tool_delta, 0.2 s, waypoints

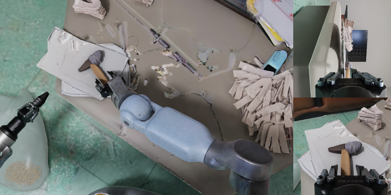R -157 1252 443, -43 67 60, 81 -1 59, 45. L -361 1284 384, 65 -1 76, 0 -100 -1, 16. Camera 1303, 0 96 28, 100 0 0

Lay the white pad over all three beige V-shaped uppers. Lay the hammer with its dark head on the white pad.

R525499458501500500501 L527525476501500500501
